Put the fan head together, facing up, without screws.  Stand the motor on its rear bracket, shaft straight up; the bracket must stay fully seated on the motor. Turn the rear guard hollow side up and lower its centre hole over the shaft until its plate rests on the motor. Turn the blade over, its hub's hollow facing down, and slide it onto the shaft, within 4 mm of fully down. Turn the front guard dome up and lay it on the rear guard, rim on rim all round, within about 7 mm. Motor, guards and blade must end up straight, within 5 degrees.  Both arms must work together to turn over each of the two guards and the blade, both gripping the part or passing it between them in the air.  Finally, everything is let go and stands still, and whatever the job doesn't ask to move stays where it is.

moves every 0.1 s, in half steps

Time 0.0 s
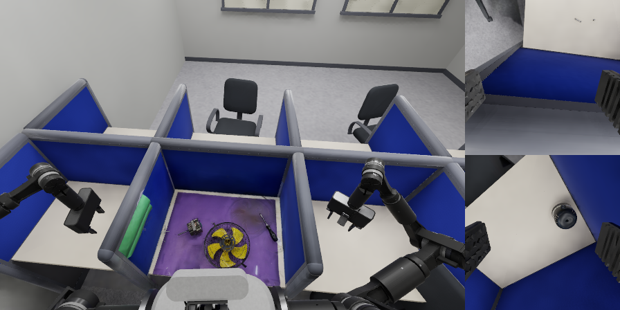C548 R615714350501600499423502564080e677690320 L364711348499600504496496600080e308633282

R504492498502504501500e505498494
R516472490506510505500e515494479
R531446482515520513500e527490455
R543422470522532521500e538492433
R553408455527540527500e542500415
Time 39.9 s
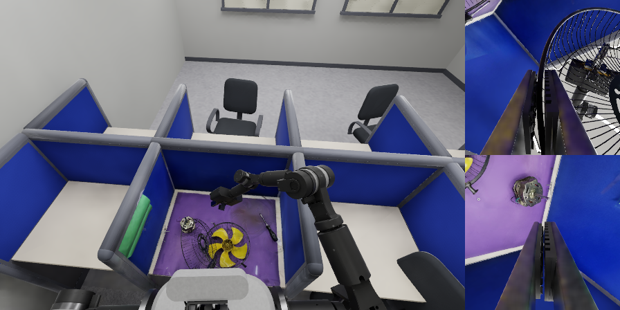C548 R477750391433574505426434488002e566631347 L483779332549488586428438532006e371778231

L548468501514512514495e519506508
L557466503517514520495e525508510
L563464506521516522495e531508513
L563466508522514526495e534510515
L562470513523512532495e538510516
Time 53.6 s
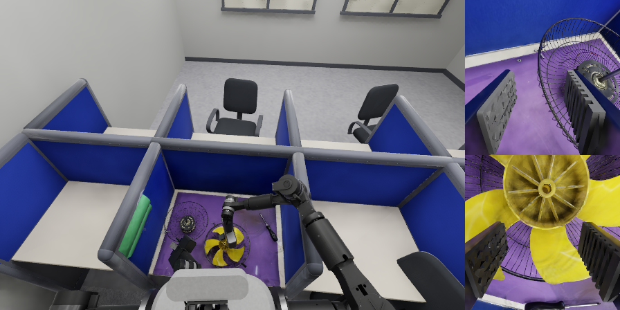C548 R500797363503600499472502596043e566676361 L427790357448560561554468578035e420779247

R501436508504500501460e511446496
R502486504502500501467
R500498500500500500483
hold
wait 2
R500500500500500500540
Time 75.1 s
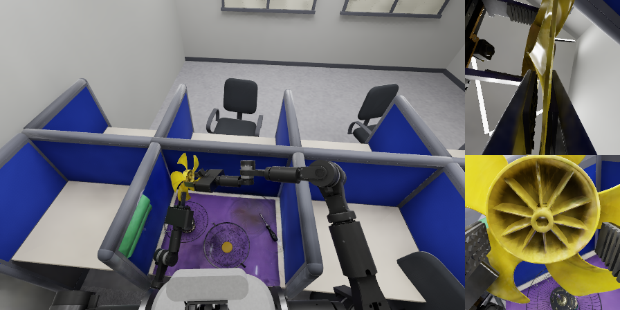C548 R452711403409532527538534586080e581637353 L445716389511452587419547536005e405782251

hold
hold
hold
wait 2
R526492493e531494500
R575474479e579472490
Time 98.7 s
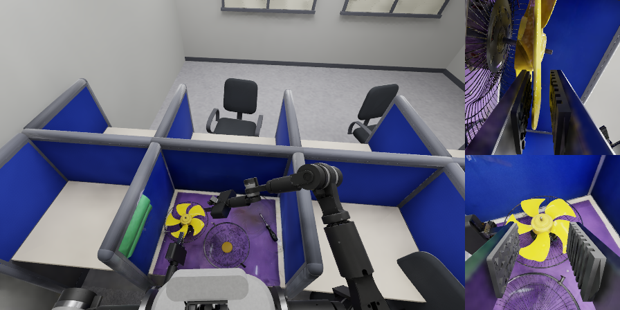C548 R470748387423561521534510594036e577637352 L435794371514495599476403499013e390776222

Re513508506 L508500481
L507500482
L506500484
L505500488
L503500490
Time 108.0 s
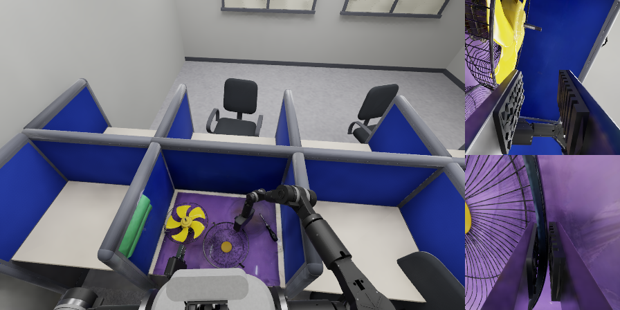C548 R516820385484597482563524574008e573686363 L438789352514495599476403499025e391768206

R500500500500500500493
R500500500500500500493
R500500500500500500493
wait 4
R501490498
R501482498
R504468498
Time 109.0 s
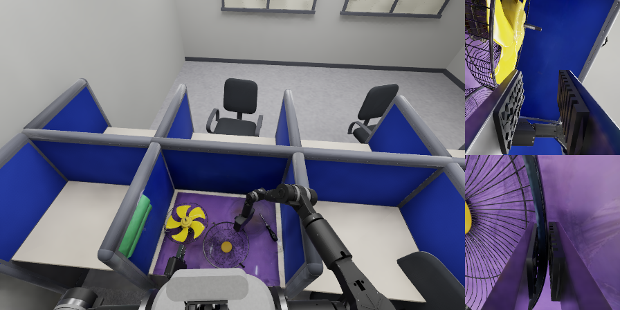C548 R516817385485597482562524574008e574684363 L438789352514495599476403499025e391768206

R505458497e530472504
R507446498e539468504
R503438497
R507440498
R507446498
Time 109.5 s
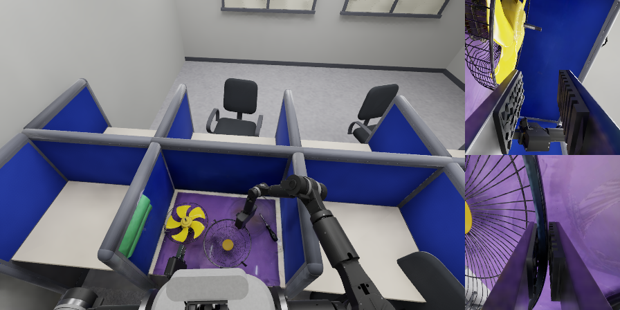C548 R518804383485597482563524574008e580674364 L438789352514495599476403499025e391768206

R504460498e524476499
R503470500e524488499
R500484500
R500494503
hold
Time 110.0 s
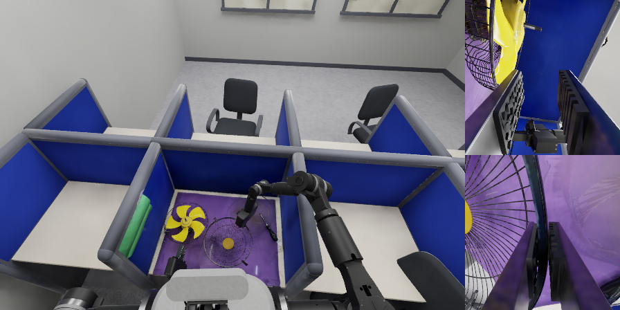C548 R518799383484597482563524574008e583670363 L438789352514495599476403499025e391768206

hold
R498498506503498500493e496496499
R488492524513488503493e494490498
R476482548526474509493e493480496
R459468568537464512493e489470494
R445452582548454514493e485462493
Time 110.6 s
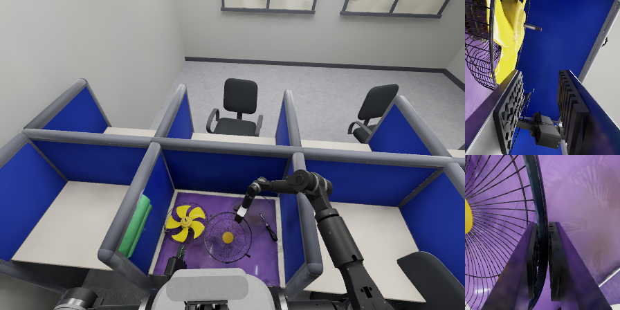C548 R512794396480598501542507590008e582665362 L438789352514495599476403499025e391768206

R427432591558442514493e483454489
R413410589564434514493e480448486
R396388578569430513493e478444482
R386370562574426512493e478442479
R376356537575422510493e477442478
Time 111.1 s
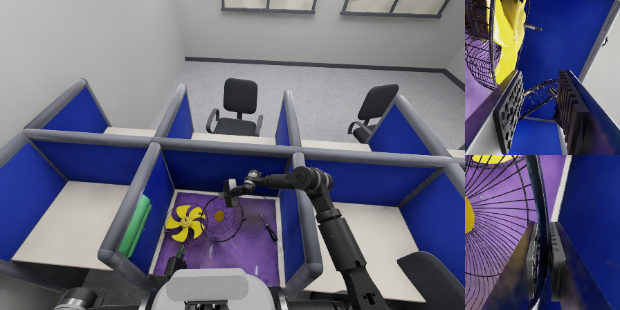C548 R485765416453579539480447582008e577651358 L438789352514495599476403499025e391768206

R375350510576420509493e476442475
R378350482575422507493e478444474
R388358456573428506493e479446472
R400372435567432507493e483454473
R419392425560438506493e485458474
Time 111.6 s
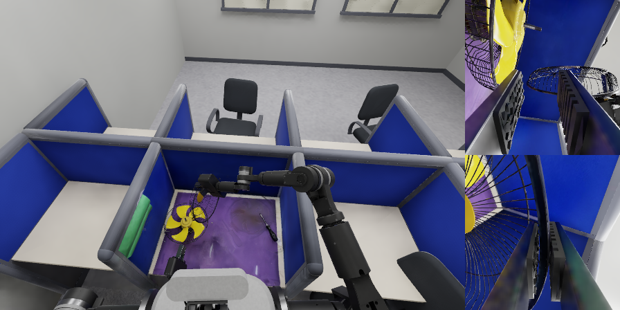C548 R454728406419546536451413502008e571638352 L438789352514495599476403499025e391768206

R432406423553446505493e484462476
R452430429541458503493e487470479
R468450445532468503493e492478485
R483472468517482501493e495488491
R495490488504494501493e498496496
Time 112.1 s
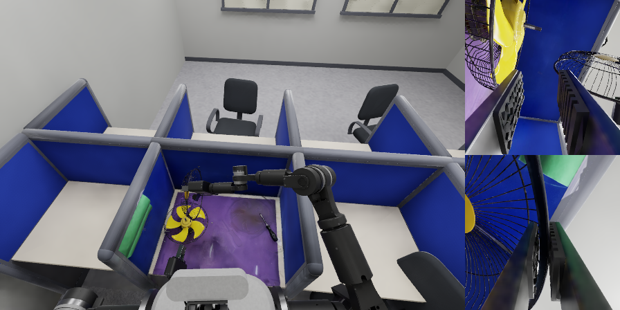C548 R445714392409535521459417462008e569632348 L438789352514495599476403499025e391768206

R498498496
R500500500
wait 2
L503490503500500490500e502500501
L512464507500500466500e510502503
L525430513498500436500e518506507
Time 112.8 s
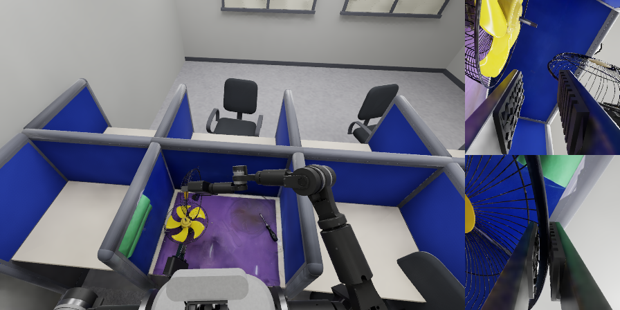C548 R445714391409535520460417462008e569632347 L440784353513493599457410499025e392768206

L536404517499500411500e524508512
L540390518499504398500e528510516
L541386513499508392500e531508516
L538390508499510395500e530508514
L533402504500512406500e527506515
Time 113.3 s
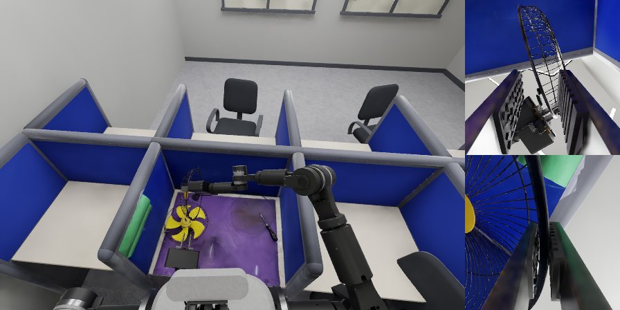C548 R445714391409535520460417462008e569632347 L449756356508486599401486506025e399770210

L524424502500512428500e522504511
L516454500499508457500e513502506
L506482499499502486500e505502504
L503496500
hold
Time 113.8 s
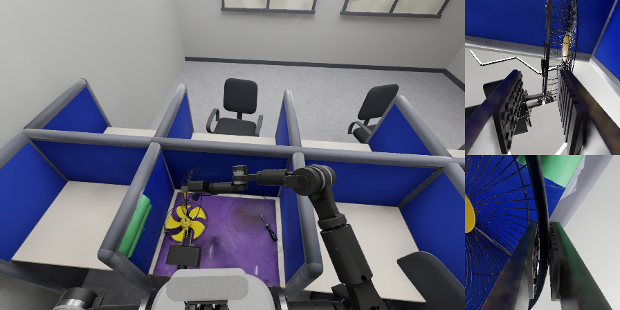C548 R445714391409535520460417462008e569632347 L452748356508484598401513510025e402771212

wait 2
L501496527502500501500e511512525
L504488573505498504500e534526562
L503484581507496504500e541526570
L501486543e523512538
L500494510
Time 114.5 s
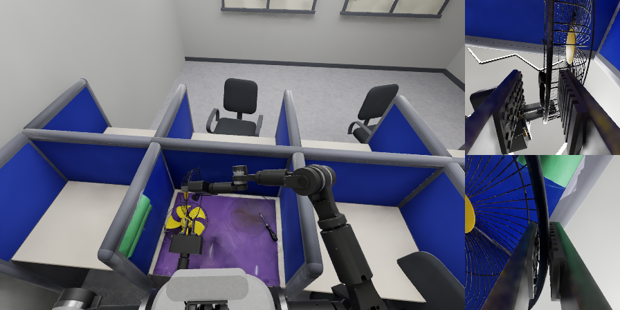C548 R445714391409535520460417462008e569632347 L453746368507481598401511509025e408775222

hold
hold
hold
L499500502500500500475
L500500500500502500475
L500500500500500500492
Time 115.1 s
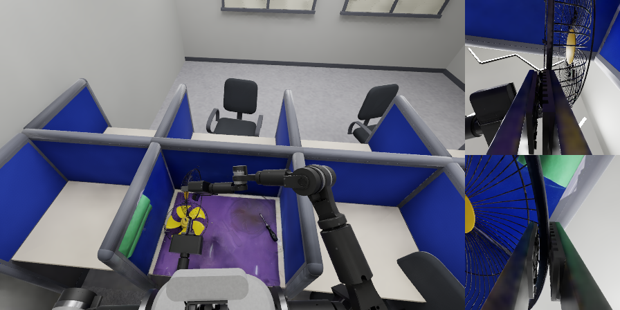C548 R445714391409535520460417462008e569632347 L453746368507481598401512510003e408775222

hold
hold
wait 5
R500500500500500500540
R500500500500500500540
R500500500500500500540
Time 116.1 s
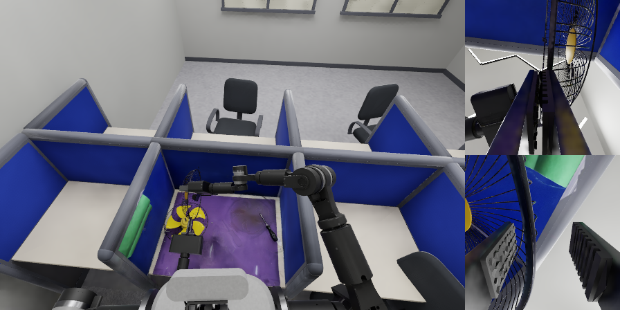C548 R445714391409535520460417462048e569632347 L453746368507481598401511510003e408775222

R500500500500500500540
R500500500500500500523
R500500500500500500505
hold
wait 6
R527490496e525488498
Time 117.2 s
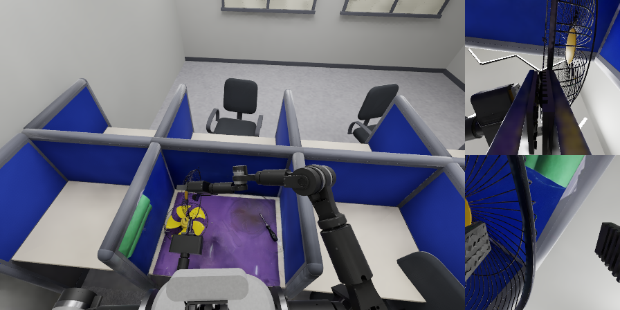C548 R445714391409535520460417462080e570631347 L453746368507481598401511510003e408775222

R575472484e567462491
R584464484e575456484
R545478496e540476489
R512492505
hold
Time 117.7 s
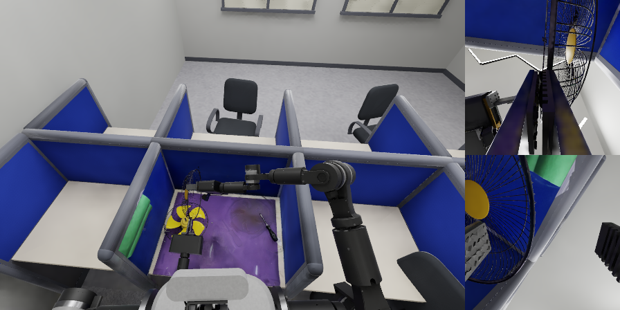C548 R457709388408535520460417462080e580625345 L453746368507481598401511510003e408775222

hold
hold
R505510497493504499500e503502503
R520540488470514499500e508508506
R538574477444526498500e514516511
R555600465429534495500e520522517
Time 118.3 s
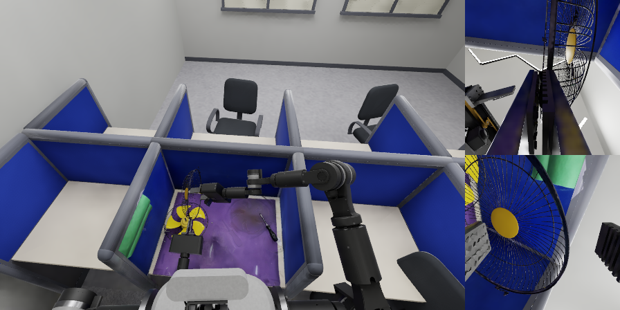C548 R462720385412542522456410495080e582627347 L453746368507481598401511510003e408775222

R566612451420540493500e523526519
R570612441420542493500e523526519
R565602437428538492500e520526517
R554580444444532492500e517522514
R532546464465520495500e511514509
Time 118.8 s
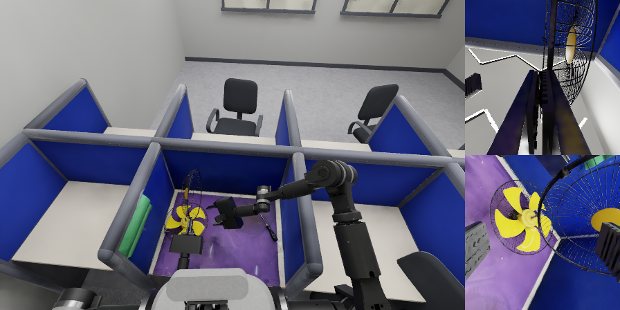C548 R478745371422560517462433563080e586633351 L453746368507481598401511510003e408775222

R514518486487506497500e505504504
hold
hold
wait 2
L497508497500500510497e494498495
L488530493501498540497e473500488
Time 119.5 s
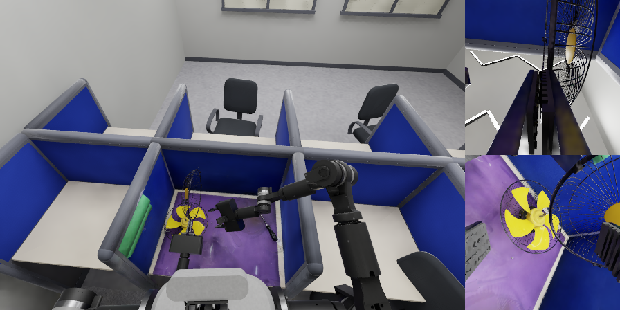C548 R479746370423562516462435566080e587633351 L453747368508481598400503509003e406774221

L474556484503496575497e443500481
L459580477505496603497e420496475
L449598471508498619497e405490470
L437608469509498624497e398486470
L432608469508500621497e400480474
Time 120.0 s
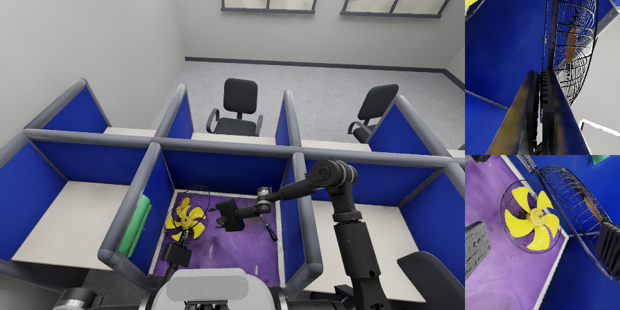C548 R479746370423562516462435566080e587633351 L441771362521490597449414503003e386772215

L433596471507504607497e410478477
L441574474505504585497e429478482
L460544485503502549497e456486490
L484516494500502516497e483494496
L496502499
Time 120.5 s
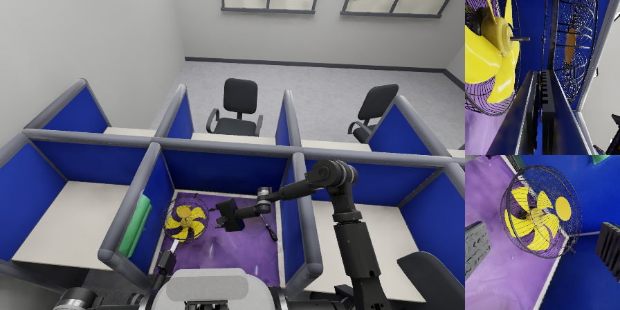C548 R479746370423562516462435566080e587633351 L431784357527500596499400500003e372769212

hold
hold
hold
L497530500e496504507
L491584498501500496497e491510521
L490594497e488512524
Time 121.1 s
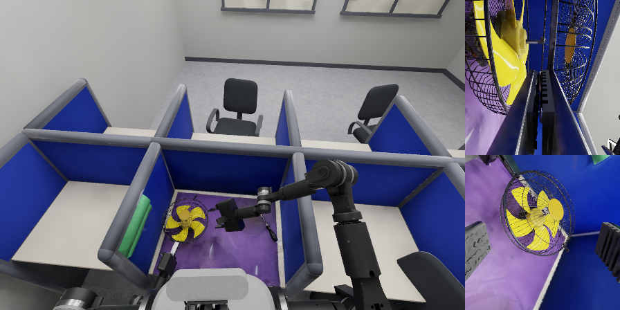C548 R479746370423562516462435566080e587633351 L429794357526499597497400500003e371770213

L494550498e493506515
L500510500
hold
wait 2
L500502500501500498497
L499502502
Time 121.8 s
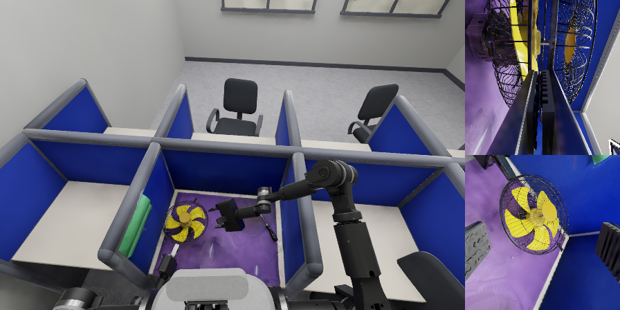C548 R479746370423562516462435566080e587633351 L429798357526499596497400499003e370770215

L499504502
L499504502503500500497
L500504503
L502506501
L500504500
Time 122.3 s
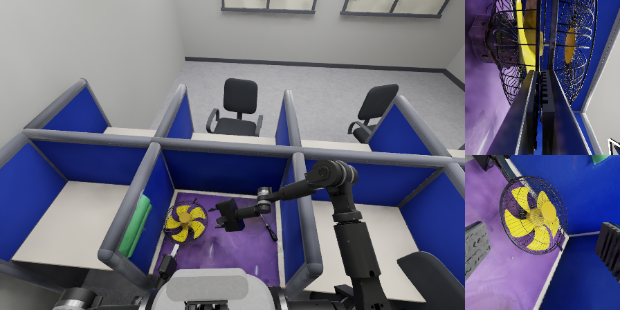C548 R479746370423562516462435566080e587633351 L429800357526498596497400498003e370771216

L500504500
L500504500
hold
hold
hold
hold
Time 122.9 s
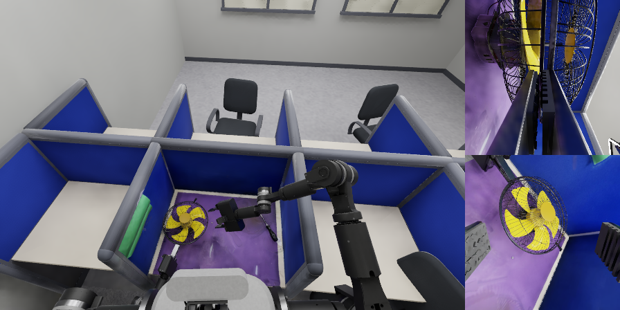C548 R479746370423562516462435566080e587633351 L429800357526498596497400498003e370771216

L500500500500500500527
L500500500500500500527
L500500500500500500516
hold
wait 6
L490504465e490484474
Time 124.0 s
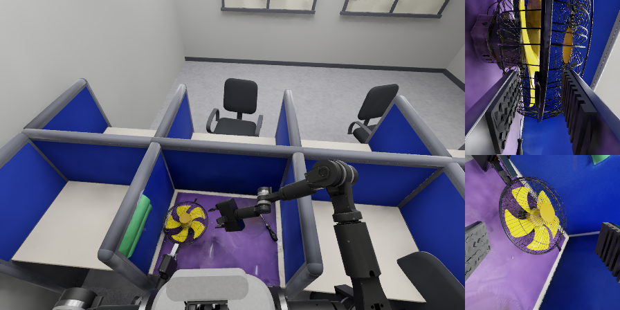C548 R479746370423562516462435566080e587633351 L428800356526497596497400497029e370770215

L471506400e473450426
L470506386e470442418
L484508438e483466458
L496506483
hold
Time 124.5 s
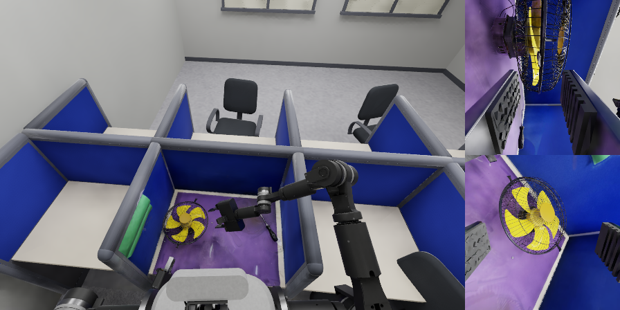C548 R479746370423562516462435566080e587633351 L425800340526497596497400498029e366763204

hold
hold
hold
hold
hold
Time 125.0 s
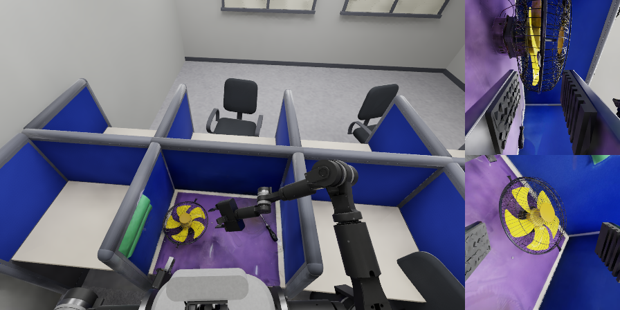C548 R479746370423562516462435566080e587633351 L425800340526497596497400498029e366763204

hold
hold
hold
hold
hold
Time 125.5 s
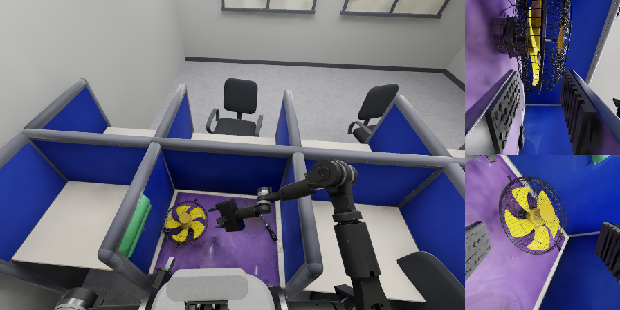C548 R479746370423562516462435566080e587633351 L425800340527497596497400498029e366763204

done
